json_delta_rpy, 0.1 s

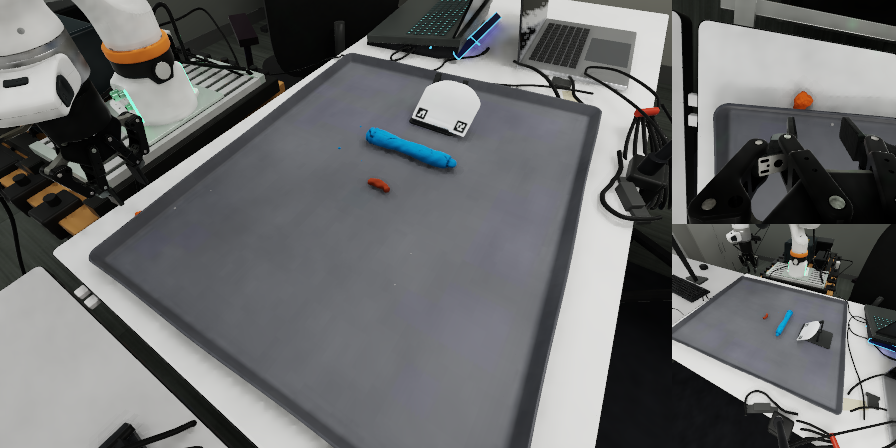R 276 -238 71, -4 2 -100, -14 99 2, 46. Camera 755 -345 412, -39 50 -77, 82 57 -4

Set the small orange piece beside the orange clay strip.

{"arm": {"position": {"x": -2.3, "y": -1.7, "z": 0.2}, "rotation": {"roll": 0.1, "pitch": -0.1, "yaw": -0.3}}}
